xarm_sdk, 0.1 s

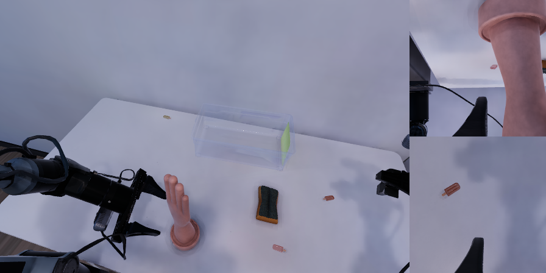R 330 -336 179, 34 -4 -94, -10 -99 0, 71. L 169 166 112, 14 -79 -59, 99 16 1, 81. Camera 2 5 603, 65 19 -74, 28 -96 0
right.set_servo_cartesian([329.9, -336.2, 178.5, 179.9, -20.1, -5.8])
right.set_gripper_position(606)
left.set_servo_cartesian([169.3, 166.4, 112.2, 178.8, 53.6, 98.4])
left.set_gripper_position(686)

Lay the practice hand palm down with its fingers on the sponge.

right.set_gripper_position(616)
left.set_servo_cartesian([166.5, 163.0, 114.7, 180.9, 55.0, 99.6])
left.set_gripper_position(685)
